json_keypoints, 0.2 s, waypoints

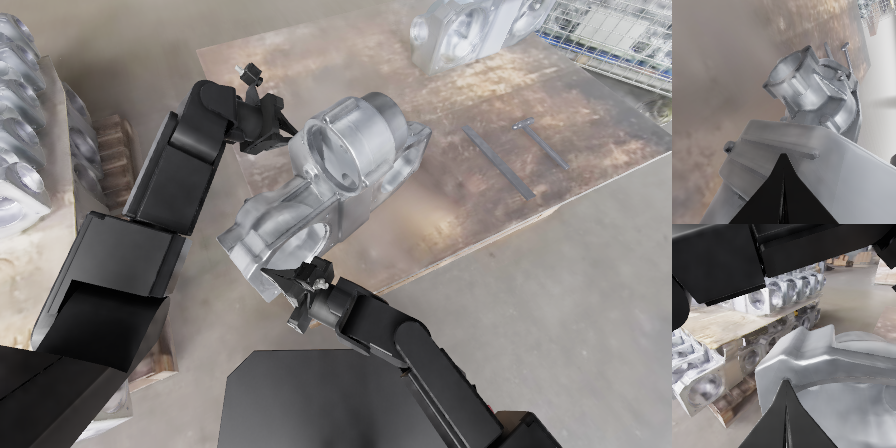R 375 130 148, 47 88 -6, 88 -47 -1, 0. L 631 93 180, 30 -70 -65, -18 -71 68, 0. Base. Camera 219 23 595, 48 0 -88, -1 -100 0
{"right": {"points": [318.4, 23.7, 155.1, 365.7, 134.2, 147.8, 383.4, 124.8, 147.6]}, "left": {"points": [594.4, 177.2, 257.7, 628.8, 86.1, 186.8, 632.3, 100.3, 173.1]}, "base": [0.0, 0.0, 0.000]}

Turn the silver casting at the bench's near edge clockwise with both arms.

{"right": {"points": [324.8, 31.9, 157.5, 371.9, 142.6, 151.3, 389.6, 133.3, 151.1]}, "left": {"points": [600.0, 175.4, 259.9, 631.7, 84.8, 187.3, 635.0, 99.1, 173.7]}}
